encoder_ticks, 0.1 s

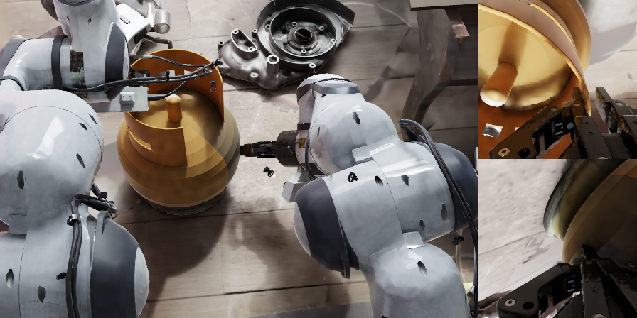R joints 22 32 -17 -118 104 130 -94, 640 -43 -6, 41 73 -55, -38 68 63, 0. L joints -8 11 5 -108 -2 131 -2, 652 187 187, 19 -1 -98, 5 100 0, 21. Camera -117 42 1144, 54 -6 -84, -10 -99 0
2294,2410,1855,707,3237,3522,982,0,1953,2170,2104,814,2026,3533,2029,21

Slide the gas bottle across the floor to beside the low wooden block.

2303,2414,1865,716,3245,3524,987,0,1962,2168,2110,812,2024,3533,2045,21
